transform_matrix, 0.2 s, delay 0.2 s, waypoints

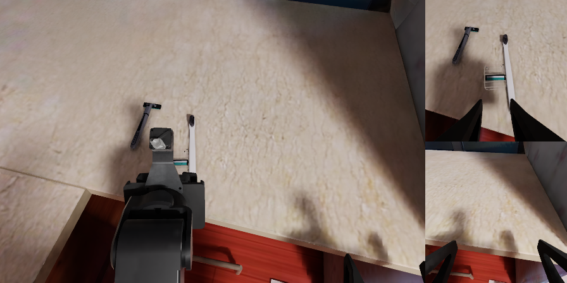R 447 -238 52, 94 -1 -33, -1 -100 3, 99. L 546 76 65, 76 11 -64, 12 -99 -3, 34. Camera 362 -8 456, 56 6 -83, 10 -100 -1
right matrix: 0.334 -0.006 0.943 0.447 0.024 -1.000 -0.015 -0.238 0.942 0.028 -0.333 0.052; gripper: 0.099
left matrix: 0.635 0.118 0.763 0.546 0.050 -0.993 0.111 0.076 0.771 -0.032 -0.636 0.065; gripper: 0.034

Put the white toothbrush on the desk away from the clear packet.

left matrix: 0.639 0.112 0.761 0.564 0.046 -0.993 0.108 0.048 0.768 -0.034 -0.640 0.045
